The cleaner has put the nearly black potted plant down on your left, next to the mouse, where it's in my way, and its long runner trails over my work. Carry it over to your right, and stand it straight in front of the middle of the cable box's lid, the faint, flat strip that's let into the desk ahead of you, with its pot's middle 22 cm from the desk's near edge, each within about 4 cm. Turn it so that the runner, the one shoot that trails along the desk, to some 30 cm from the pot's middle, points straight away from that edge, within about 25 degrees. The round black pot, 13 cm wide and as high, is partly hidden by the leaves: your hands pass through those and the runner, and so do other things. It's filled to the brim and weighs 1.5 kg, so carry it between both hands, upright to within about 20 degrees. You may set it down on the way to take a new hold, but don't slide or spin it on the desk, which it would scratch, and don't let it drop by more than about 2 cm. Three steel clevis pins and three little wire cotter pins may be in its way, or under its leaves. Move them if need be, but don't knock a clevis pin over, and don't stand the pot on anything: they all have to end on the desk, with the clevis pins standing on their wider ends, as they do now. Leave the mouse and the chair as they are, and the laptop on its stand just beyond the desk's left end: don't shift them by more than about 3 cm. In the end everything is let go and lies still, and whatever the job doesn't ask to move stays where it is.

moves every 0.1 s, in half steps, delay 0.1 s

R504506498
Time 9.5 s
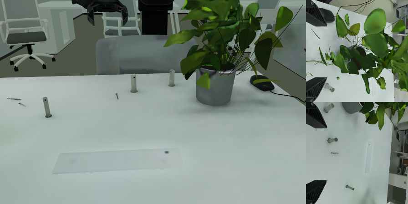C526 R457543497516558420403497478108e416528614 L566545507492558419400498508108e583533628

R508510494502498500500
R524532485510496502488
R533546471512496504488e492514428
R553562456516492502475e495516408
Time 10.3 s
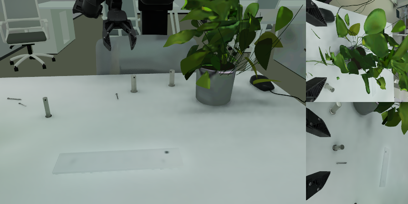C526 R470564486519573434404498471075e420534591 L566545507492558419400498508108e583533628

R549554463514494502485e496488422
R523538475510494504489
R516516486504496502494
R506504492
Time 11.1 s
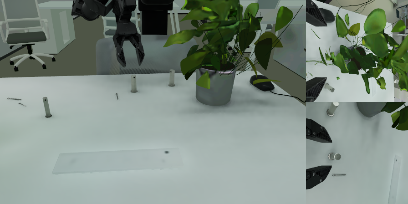C526 R479574479521579442406500467055e422532576 L566545507492558419400498508108e583533628

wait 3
R502514490
R503526480
R509542470
R513554460
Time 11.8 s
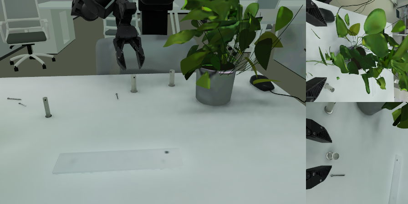C526 R480578476521579442406500467055e421532575 L566545507492558419400498508108e583533628

R511548468
R509534478
R508522484
R508516488
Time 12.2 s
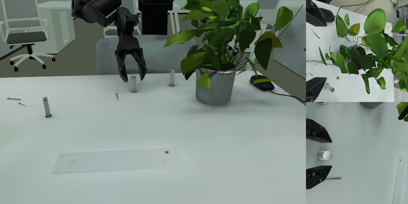C526 R481587470520579442406500467055e422531571 L566545507492558419400498508108e583533628

R506508494500500500460
R504502498500500500460
R502500500500500498460
R502500500500500498473
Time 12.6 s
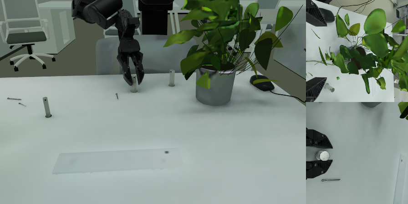C526 R482588469520579442406500466023e423531570 L566545507492558419400498508108e583533628

R500500500500500500482
R500500500500500500482
R500500500500500500482
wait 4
R500484498
R500468498
R505464456
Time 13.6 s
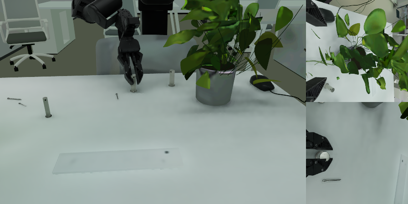C526 R482587469520580443406500466019e424531568 L566545507492558419400498508108e583533628

R508470416
R507480392
R511488386
R511492386
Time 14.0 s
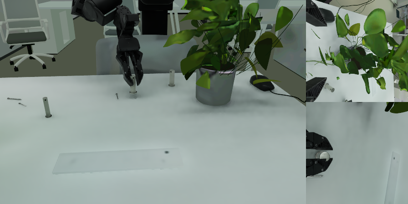C526 R483584454521579443406500466019e428527557 L566545507492558419400498508108e583533628

R511492388
R510508426
R507520462
R504526492
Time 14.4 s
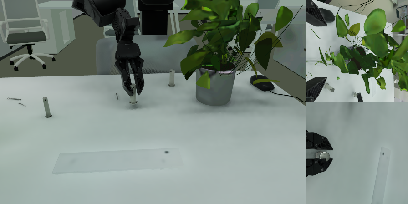C526 R484585436521579442406500467019e435520544 L566545507492558419400498508108e583533628

R504514498
R504502496500500500528
R504500498500500500528
R502500500500500500524
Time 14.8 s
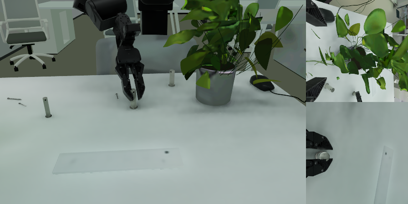C526 R484588435520579442406500467029e436519543 L566545507492558419400498508108e583533628

R502500500500500500510
hold
hold
hold
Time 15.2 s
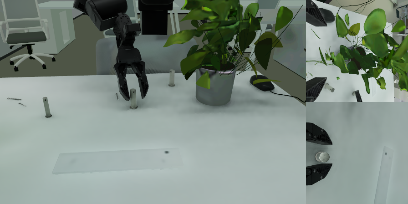C526 R484588435520579442406500467045e436519543 L566545507492558419400498508108e583533628

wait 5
R498492504
R496482510
R491458522
R485440532
R477426543
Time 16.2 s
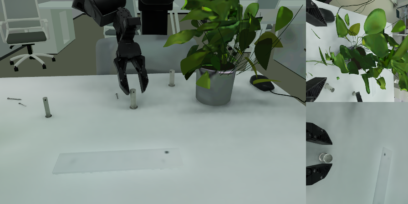C526 R484582439520579443406500467045e434520545 L566545507492558419400498508108e583533628

R469424551
R448452558518508503490
R434480560534516509490
R443502548534518507485e527486473
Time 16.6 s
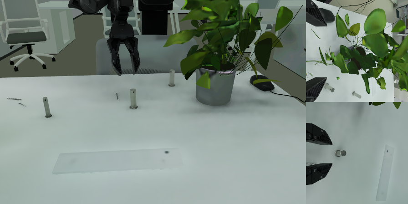C526 R475572451515585450405499470041e430522548 L566545507492558419400498508108e583533628

R453522539530516503489e493478476
R459556523518510505493
R480574507504504504500
R494564508e462496511
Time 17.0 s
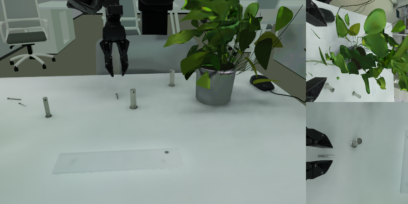C526 R468578456509592463402501479029e432519544 L566545507492558419400498508108e583533628

R494546510e466490505
R490522504
R496506502
hold
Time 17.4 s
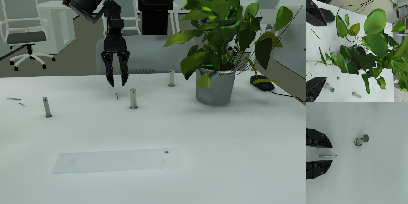C526 R467586458508593464402500479029e427519546 L566545507492558419400498508108e583533628

hold
R498504500
R500510500
R502514502
R502514504e486492498
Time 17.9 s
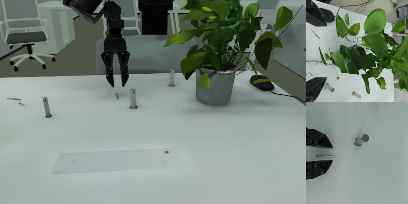C526 R467587457508593463402500479029e427519546 L566545507492558419400498508108e583533628

R500516504e482490497
R492516502
R498514502
R500514502
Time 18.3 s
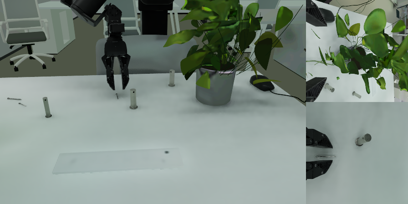C526 R468589458508593463402500479029e425518546 L566545507492558419400498508108e583533628

R498516502
R498516502
R498514504
R498514504
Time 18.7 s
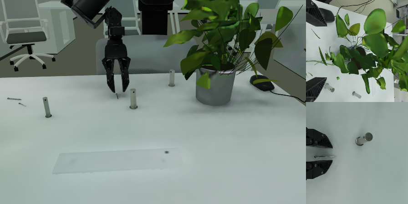C526 R468592457508593463402500479029e425518546 L566545507492558419400498508108e583533628

R498514504e492494498
R498514504e492494498
R496512500
R500510500
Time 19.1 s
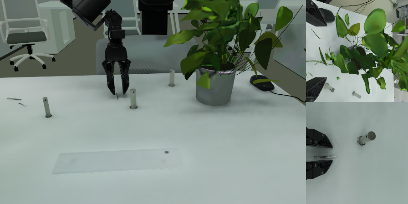C526 R467594458508593463402500479029e424517545 L566545507492558419400498508108e583533628

R500510502
R500512502
R500512502
R500500500
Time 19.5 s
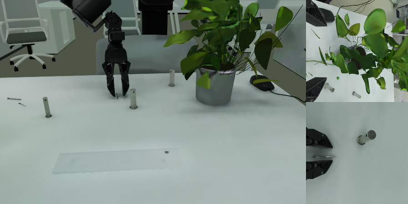C526 R467595457508592463402500479029e424517545 L566545507492558419400498508108e583533628

R500500500500500500500
hold
hold
R500502502500500500484
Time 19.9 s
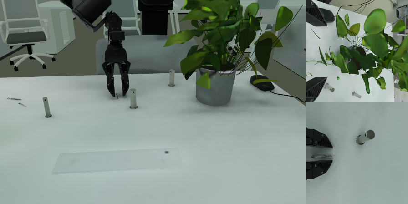C526 R467595457508592463402500479029e424517545 L566545507492558419400498508108e583533628

R500502502500500500484
R500500502500500500475
R498502502500500500482
R498502502500500500491
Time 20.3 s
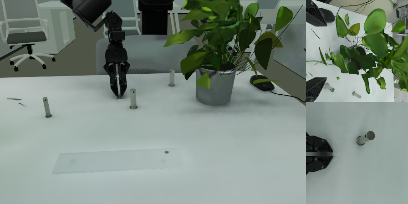C526 R468595457508592462402500479006e424517545 L566545507492558419400498508108e583533628

hold
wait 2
R498494500
R498486500
R502474500
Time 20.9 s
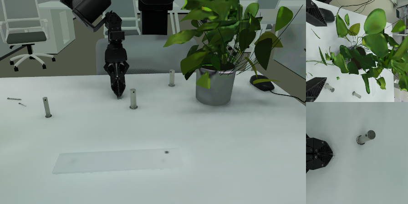C526 R467595457508592463402500479003e424517546 L566545507492558419400498508108e583533628

R506466496
R504476494
R504486494
R504490494
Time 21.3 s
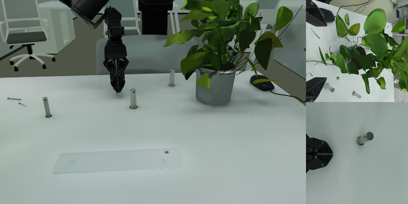C526 R467591458507593463402500479003e423517545 L566545507492558419400498508108e583533628

R504492494
R504492494
R504492494
R504494496
R502496498
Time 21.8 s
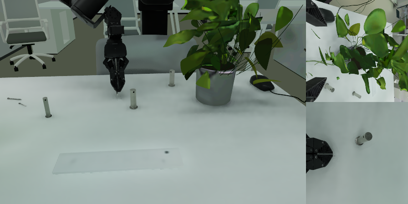C526 R467591457508592463402500479003e423517545 L566545507492558419400498508108e583533628

hold
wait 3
R492500500
R482500499
R454500497
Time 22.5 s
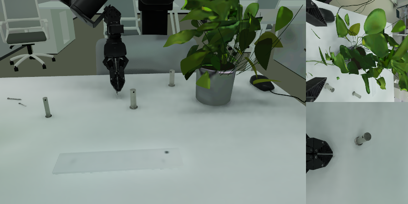C526 R467590457508592462402500479003e422516545 L566545507492558419400498508108e583533628

R432500496
R412502493
R406504495
R432518498
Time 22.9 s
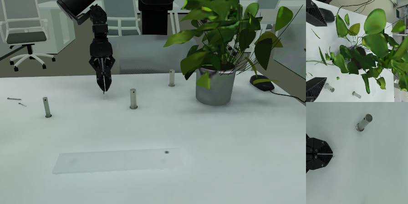C526 R454590456509592462402501478003e416513547 L566545507492558419400498508108e583533628

R462532499
R490532504
R492524506
R498514506502500502528
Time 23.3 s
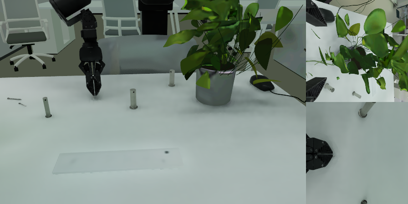C526 R447593455509592462402500479003e412512548 L566545507492558419400498508108e583533628

R498510506502500502528
R500506504502500500523
R500504502500500500509
R500504502
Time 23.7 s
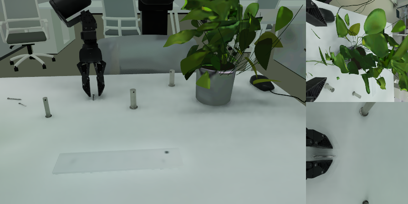C526 R446594455508592462402500479028e412512548 L566545507492558419400498508108e583533628

R500504502
R500504502
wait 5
R498490506 L500502496500504500500
R498480510 L502504490502506498500
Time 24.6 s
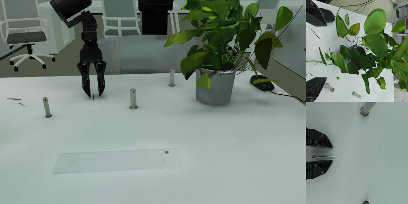C526 R446595456508592462402500479029e412512548 L566545506491558419400497509108e584533627

R495448518 L507510472506520494500
R491424526 L507512456506532492500e618466437
R519422519496490498508 L518516441508538488500e646438424
R550432515494480494508 L518524437510542486500
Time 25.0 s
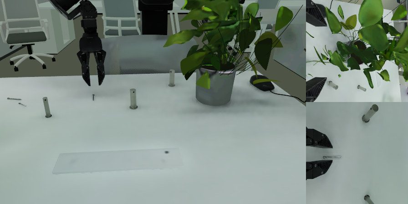C526 R447584460508592463403500478030e409511550 L566547500479562424404500527108e599528618

R586452508492470492516 L516520434510544488500
R600468497490464492512 L512522436510546488500
R612478497492460492519e507478472 L516524436510544486500
R612476497490460492514e511476468 L516524438512544486500
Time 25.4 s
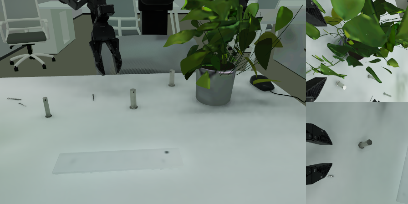C526 R464577462522590462410504457046e409510549 L567552488461569439418504557108e620512600

R606474493488462494519 L516522436510544486500
R608476495490462492514 L516520434508544486500
R614476497492462490519 L512522434510544488500
R610476497490462492514 L510520432510544488500
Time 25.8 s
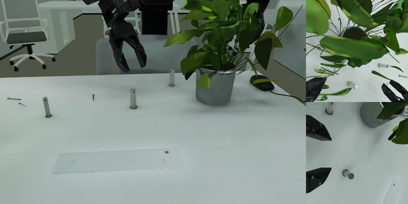C526 R487573461538585464425505434066e412506542 L570557476450577460443505582108e624501580

R610478497490462492519 L512520432510544488500
R610480497492462492514 L514520432510544488500
R608478495492462492519 L512518438508538490500
R608478495490462494514 L512516442508534490500
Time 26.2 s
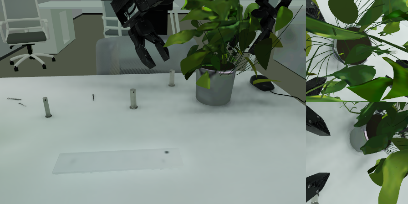C526 R510569461552580472447505415087e420503536 L571561464447583483473502596108e614499560

R594482495490468494516 L511510462506522494500
R582484498492472494511 L507502478502508496500
R548490497496482498508 L508502492
R526492497498492498500
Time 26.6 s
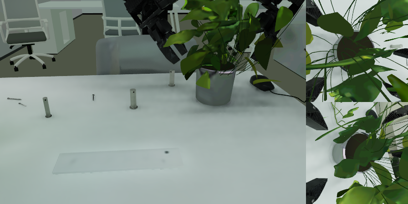C526 R528566461561576480467501405104e428500530 L573563457449586493487500599108e604495547

R514494496498496498500
R512496498498496500500
R508496498
R504494498
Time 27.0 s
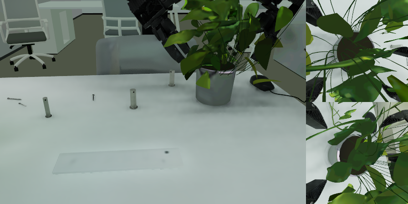C526 R531565461562576481471500404106e431500529 L573563457449586493487500599108e604495547

R500496498
hold
hold
hold
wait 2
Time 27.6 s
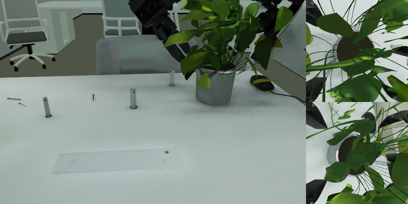C526 R531565460563576481471500404106e431500529 L573563457449586493487500599108e603495547

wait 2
R506508498 L492508498
R514518496 L486518498
R530534493 L474536499
R538546493 L466552499
R538552497 L464556501
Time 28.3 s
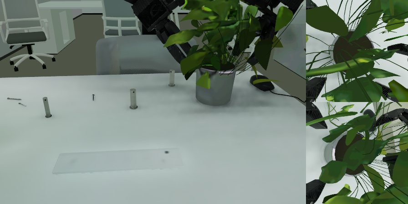C526 R534568458563575480471499404106e435500528 L570566456449586493487501599108e602496546

R536550495 L470554501
R532544495 L476548499
R530538497 L476542499
R524524497 L478524499
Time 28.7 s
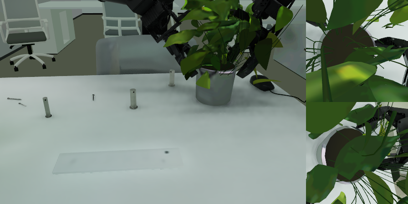C526 R542577457563576481471499404106e445503528 L563578455449586493487500599108e595500543

R522510497 L480510501
R518500497500498498495 L484502498500500500492
R518496499500498498495 L484500500500502502492
R518492503500498498492 L480498501500504504490
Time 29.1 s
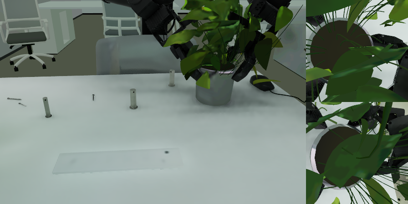C526 R546579456563575482472501404105e450503528 L560580455449586493487500599108e592501542

R524486505498498496494 L470494501500504504491
R528482505498496494492 L464492503500504506488
R536476509498496492492 L456490503498506508488
R534478509498496492490 L458492503498508508488
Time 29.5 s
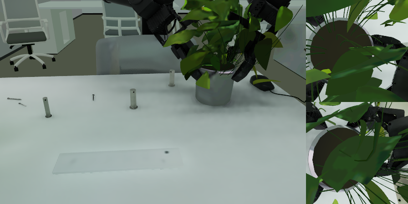C526 R547580457563576482472501404104e451503528 L560580455450586494487500599108e592501542

R534478509498496492490 L458492503500508508490
R534478509498496492490 L458492503500506506490
R534478509500496492490 L458492503500506506490
R534478509500496492490 L458490503498506508490
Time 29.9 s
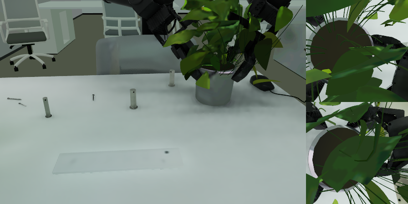C526 R547580457563576482472501404104e451503528 L560580455450586494487500599107e591500542

R534478509498496492490 L458490503498506508490
R534478509498496492490 L458492503498506508490
R534478509498496492490 L458492503500506508490
R534478509498496492490 L458490503500506508490
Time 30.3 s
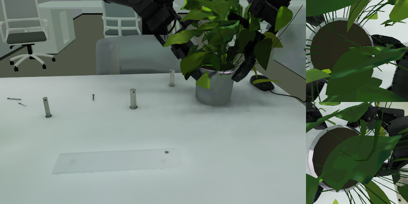C526 R547580457563576482472501404104e451503528 L560580455449586494487500599107e591501542

R534478509498494492490 L458490503498506508490
R540468509498494492490 L458484501498506508490
R546460507496494490490 L460476499498506508490
R546446507496494490490 L460464499498508508490
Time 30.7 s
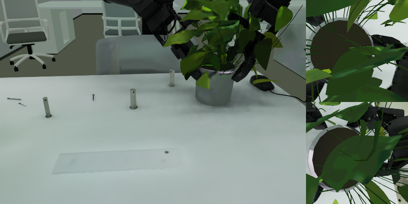C526 R547580457563576482472501404104e451503528 L560580455449586493487500599107e592501542

R546432507496494490490 L458450499496508510490
R540428503496494490490 L452446495496506510490
R534432501496494488490 L448450496496506510490
R524438497496494488490 L438456494496506510490
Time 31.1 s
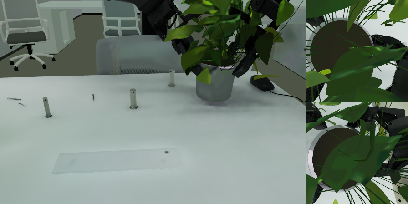C526 R546575457562576482472501404104e450502527 L560576455450586494487500599107e594500543

R518440495496494488490 L430458490496506510490
R506448492496492490490 L418464488498504510490
R498454490496490490490 L410470489498502510490
R488460488496486490490 L400474489496500512490
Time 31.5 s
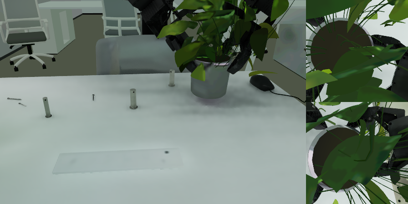C526 R541573455563576484473501404104e445500526 L554573454449586493485499599107e593500543

R482462491496484492490 L394476491496498512490
R474464495496482492490 L384476497496496512490
R472464497496478492490 L382474501496494512490
R498466500498484492490 L408474505496498512490
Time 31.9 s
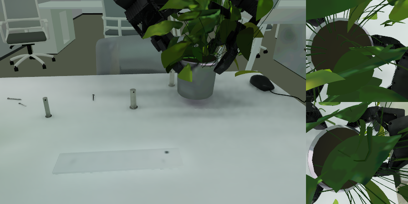C526 R528572453563577488481501402104e438498526 L541572452449585488477500597107e590502542

R500466504498484492490 L408474509496498512490
R486466508496478492490 L394474513496492512490
R472468513496474494490 L383474521496490514490
R474470517498472494490 L387472527496488514490
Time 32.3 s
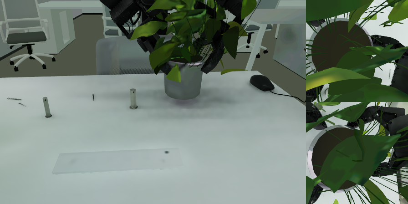C526 R517572453563578495491501400104e432496527 L530572453449584482468500595107e588506544

R479472523498472494490 L391472531494486514490
R479474529498472494490 L391470535494486514490
R481476537498472496490 L395472543494486514490
R483476539498470496490 L399470547492484514490
